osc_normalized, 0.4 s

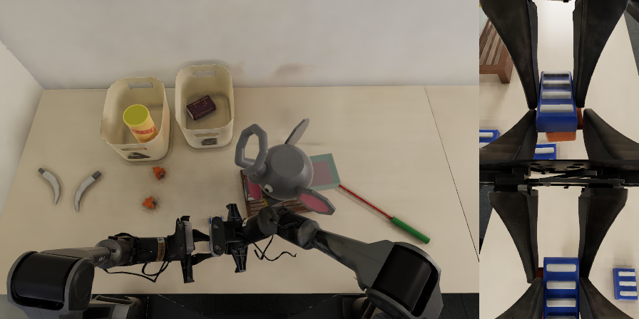R 160 67 102, -8 58 -81, 99 14 1, 25. L 154 91 88, 13 -84 -53, -99 -15 -1, 33. Camera 21 8 915, 42 1 -91, 0 -100 -1

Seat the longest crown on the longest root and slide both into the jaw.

[0.003, -0.006, -0.004, 0.000, 0.001, -0.002, 0.63, 0.006, 0.000, 0.008, -0.009, 0.000, 0.007, 0.52]
